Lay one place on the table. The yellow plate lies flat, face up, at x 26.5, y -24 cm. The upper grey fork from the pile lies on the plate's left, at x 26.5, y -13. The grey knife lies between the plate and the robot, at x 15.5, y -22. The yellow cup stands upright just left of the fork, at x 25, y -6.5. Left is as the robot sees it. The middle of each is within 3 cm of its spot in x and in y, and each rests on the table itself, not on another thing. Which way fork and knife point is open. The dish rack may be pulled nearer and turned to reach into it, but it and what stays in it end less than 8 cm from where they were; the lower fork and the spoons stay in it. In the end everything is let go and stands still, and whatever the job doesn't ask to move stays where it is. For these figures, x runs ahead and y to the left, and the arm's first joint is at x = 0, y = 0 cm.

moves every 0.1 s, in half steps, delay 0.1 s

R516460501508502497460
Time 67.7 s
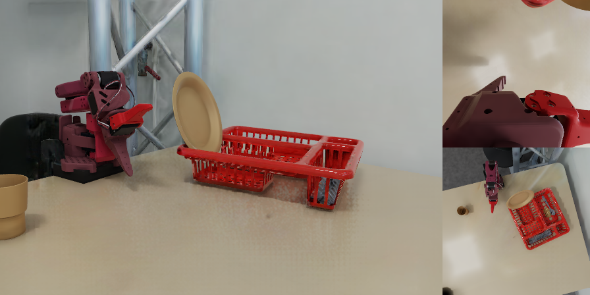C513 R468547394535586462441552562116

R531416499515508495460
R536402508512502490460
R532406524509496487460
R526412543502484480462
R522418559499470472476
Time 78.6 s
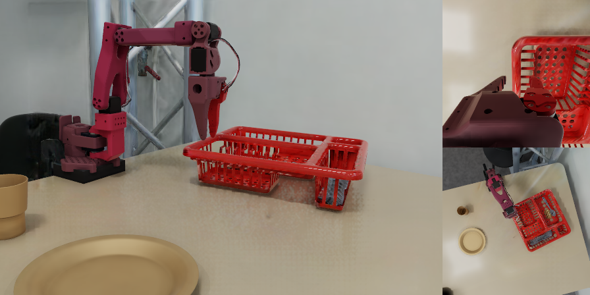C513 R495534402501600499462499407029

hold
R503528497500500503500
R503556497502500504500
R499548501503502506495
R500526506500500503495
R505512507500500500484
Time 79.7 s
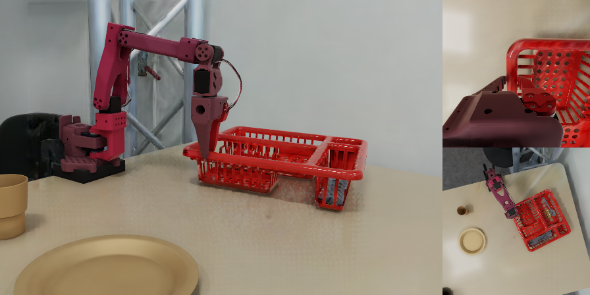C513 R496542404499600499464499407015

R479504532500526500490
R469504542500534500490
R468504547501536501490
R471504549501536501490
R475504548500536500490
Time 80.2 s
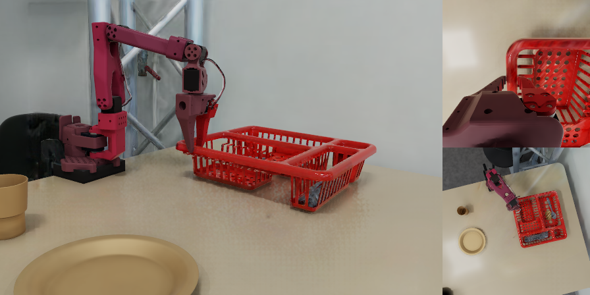C513 R490542413500600499440499420015

R478506548500536500490
R484504550500536500490
R485504552500536503490
R487504550500534503490
R488506549499536501490
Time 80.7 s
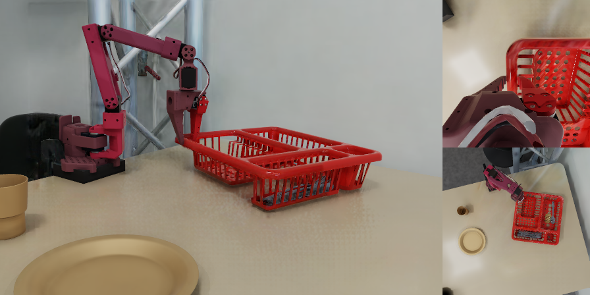C513 R486542426500600499416500445015

R494504548500536500490
R498504547499534501490
R504506549499534501490
R506506546499536501490
R509506544499536501490
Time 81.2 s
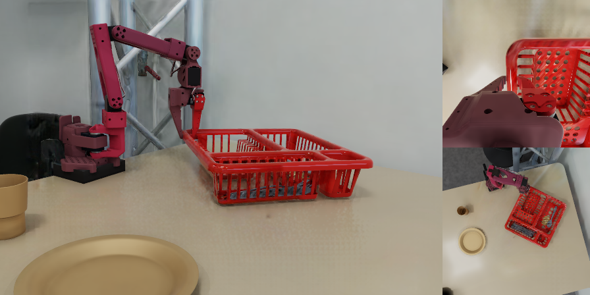C513 R485542439501600500403501476015

R512506543499536501490
R515506543499536501490
R516506539499536501490
R519506536499536501490
R518506530499532501490
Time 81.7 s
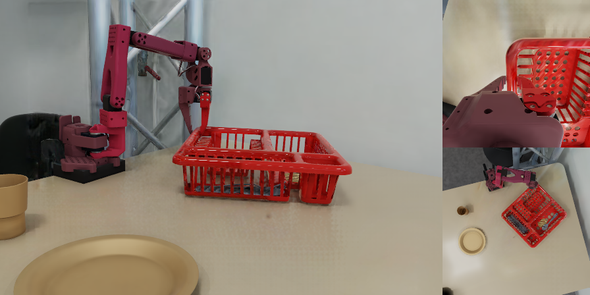C513 R489542450501600500400501510014

R512508519497522503490
R512508514497520503490
R512508514497520503490
R510508509499518501490
R509508508499516501490
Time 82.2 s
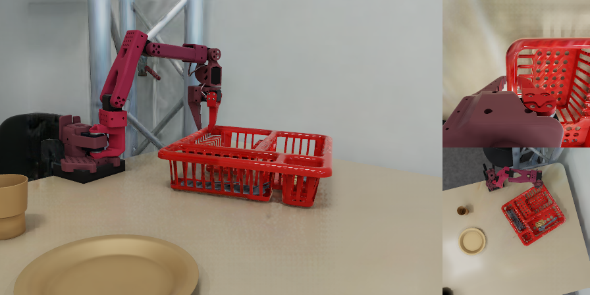C513 R493542455501600500404501528014

R509506508497516503490
R509508508499516501490
R509508508501516499490
R507508504500512500490
R503508500499506501490
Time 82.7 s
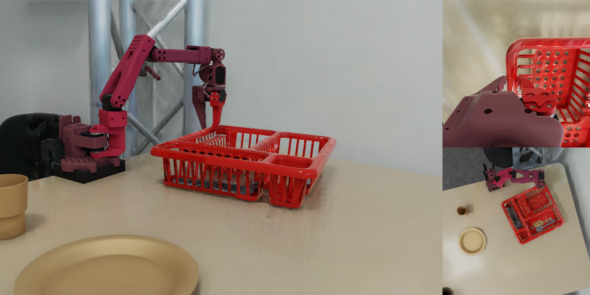C513 R495542458502600501408501539015

R500508500
R499508499
R501506499
R501506499
R500506500
R500504500
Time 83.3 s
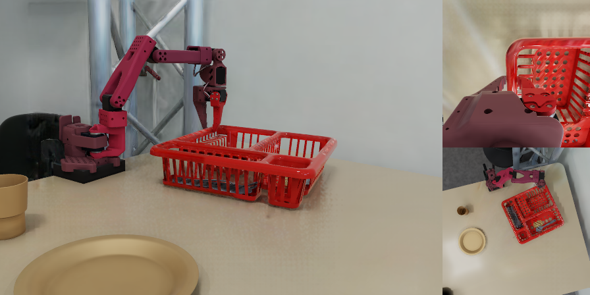C513 R495542458502600501408502540014

hold
hold
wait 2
R497502500497500503514
R493502502496500504508
R492492503500500500516
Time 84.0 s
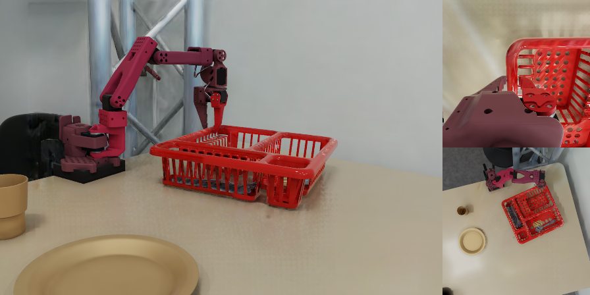C513 R495543458500600500409501541019

R493470507508500491510
R496446507513498482509
R502424507520498475500
R511446461511498483516
R518478416498498493515
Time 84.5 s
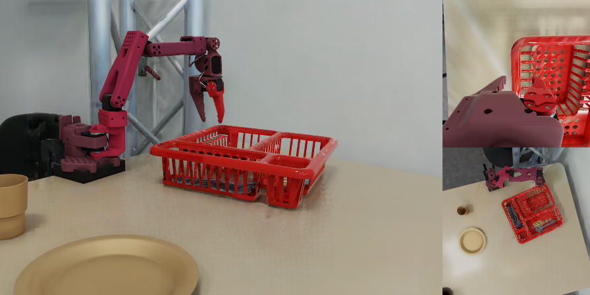C513 R494536457507600505409504541036

R514488396496498496525
R501486398496494496518
R489488400497494497527
R482490399497498497519
R473492402497500497528
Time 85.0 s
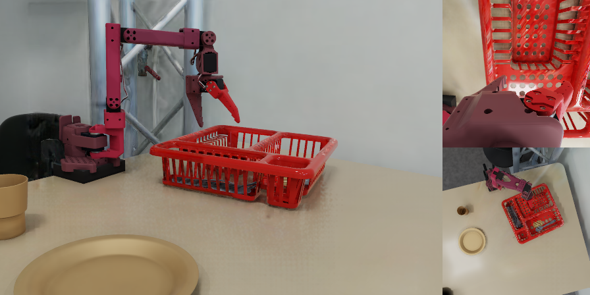C513 R494535431504600500408504538073

R469496404497500497520
R454498411497500500531
R439500419497500500522
R464498456498498496513
R493494490
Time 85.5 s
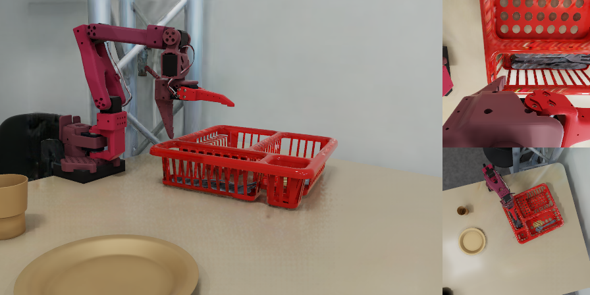C513 R482537408500600499408500539114

R503490500498496493500
R504490498498496493500
R504492498498496493500
R504490498498498493500
R503494500
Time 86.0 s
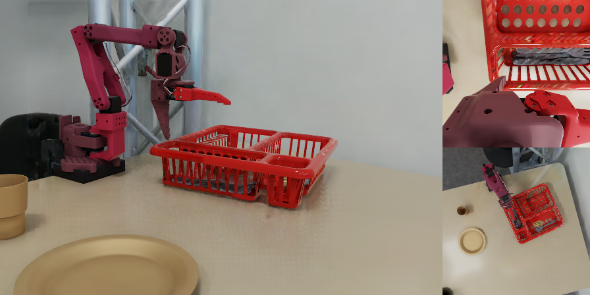C513 R482537407500600499408501539115

hold
hold
hold
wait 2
R499522501503500514500
R496544502508500527500
